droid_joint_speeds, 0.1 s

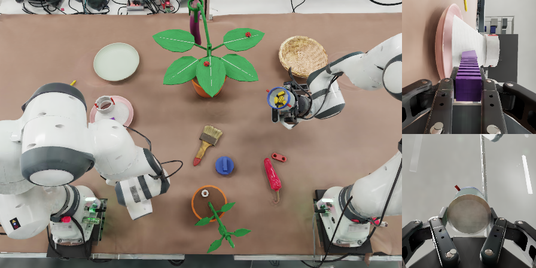R joints 4 30 6 -142 85 40 -17, 277 -231 377, -27 56 78, -94 0 -33, 65. L joints -61 31 -20 -156 78 90 83, 260 374 78, 89 43 -15, 15 5 99, 23. Camera -84 17 1053, 35 1 -94, 0 -100 -1

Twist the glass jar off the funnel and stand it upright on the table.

[0.00, 0.00, 0.00, 0.00, 0.00, 0.00, 0.00, 0.71, 0.00, 0.01, 0.00, 0.01, 0.00, 0.00, 0.00, 1.00]
